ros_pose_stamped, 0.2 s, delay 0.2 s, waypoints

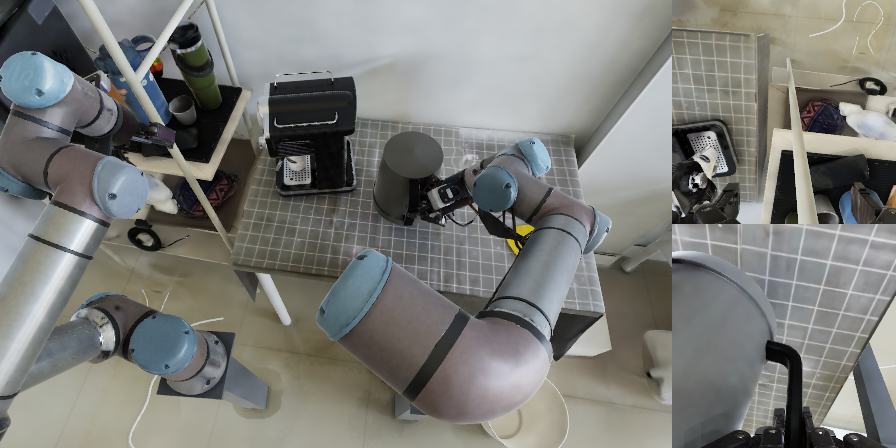R 360 -215 190, 3 65 -76, -99 -6 -9, 16. L 371 363 397, 43 1 -90, 2 100 1, 88. Camera -160 -89 1030, 49 6 -87, 7 -100 -3
right_pose: {position: {x: 0.3596, y: -0.2153, z: 0.1897}, orientation: {x: -0.693, y: 0.632, z: 0.221, w: 0.267}}
right_gripper: {position: 0.0157}
left_pose: {position: {x: 0.3708, y: 0.3626, z: 0.3975}, orientation: {x: 0.010, y: 0.975, z: 0.005, w: 0.222}}
left_gripper: {position: 0.0876}

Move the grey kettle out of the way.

right_pose: {position: {x: 0.2640, y: -0.1582, z: 0.1649}, orientation: {x: -0.664, y: 0.663, z: 0.209, w: 0.276}}
right_gripper: {position: 0.0000}
